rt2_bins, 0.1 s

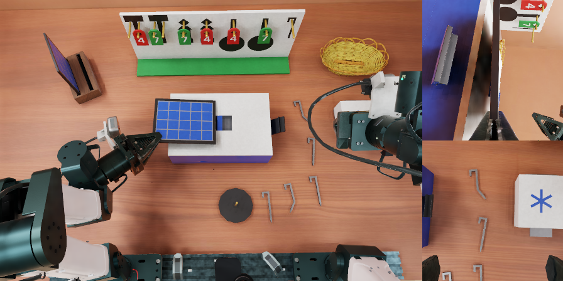R 279 -259 215, 50 2 -87, 3 -100 0, 81. L 295 160 107, 61 -77 -17, 13 -11 98, 5. Camera 56 26 795, 32 1 -95, -1 -100 -1

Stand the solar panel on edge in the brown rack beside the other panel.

0 128 128 128 128 128 128 41 128 128 127 128 129 128 255
